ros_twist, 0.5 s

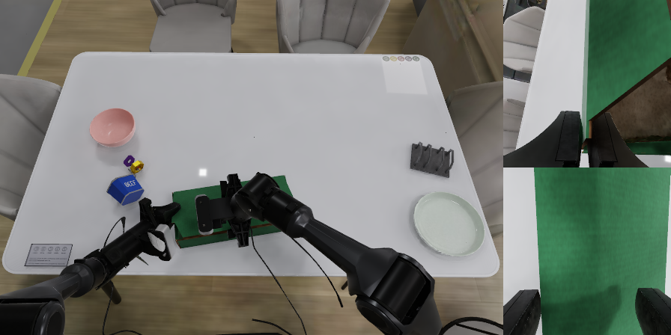R 297 36 139, 20 28 -94, 96 15 25, 63. L 321 170 109, 72 -58 -37, -51 -8 -86, 2. Camera -3 -5 896, 49 -1 -87, -1 -100 1

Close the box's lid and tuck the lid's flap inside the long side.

right_twist: {linear: {x: 0.008, y: 0.001, z: 0.026}, angular: {x: 0.00, y: 0.00, z: 0.00}}
right_gripper: {position: 0.062}
left_twist: {linear: {x: -0.001, y: 0.000, z: 0.000}, angular: {x: 0.00, y: 0.00, z: 0.00}}
left_gripper: {position: 0.000}
